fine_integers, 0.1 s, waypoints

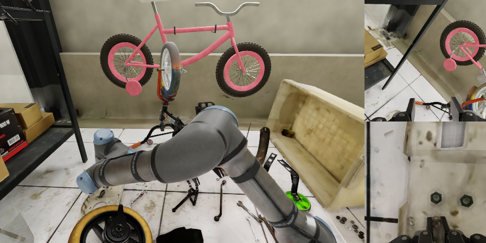R 593 241 24, 17 17 -97, -19 -96 -20, 14. L 444 283 736, 84 4 -55, 38 -76 52, 48. Camera -127 -11 705, 88 -15 -45, -17 -99 0
59281,24065,2442,-29287,3121,-2202,1380,44423,28277,73626,23666,8915,13035,4823

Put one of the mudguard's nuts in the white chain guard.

59318,23997,2490,-29267,3264,-2265,1889,44377,28338,73625,23690,8983,12957,4821
